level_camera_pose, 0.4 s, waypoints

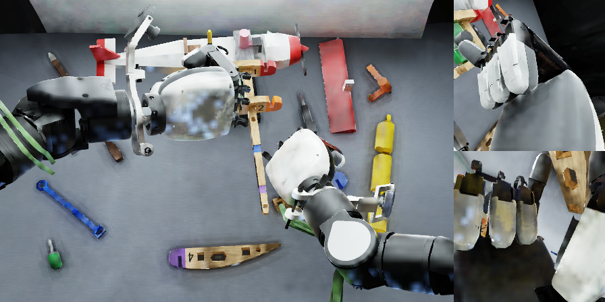R 141 730 285, 0 100 0, 40 0 -92, 41, tips 38 106 70, 40 41 77, 25 72 4, 40 72 -9, 54 69 -26. L -32 589 399, 9 88 47, 99 -4 -11, 21, tips 31 -92 68, 31 -47 68, 17 -69 6, 31 -69 -8, 46 -70 -20. Camera 745, 0 90 44, 100 0 0
R535683321500600500540500408041t500500500i500500500m500500500r500500500l500500500 L492647350509588547599496489021t500500500i500500500m500500500r500500500l500500500

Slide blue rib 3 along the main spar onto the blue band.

R535683321500600501540501408017t500495499i500504499 L492647350509588547599496489027i500499500
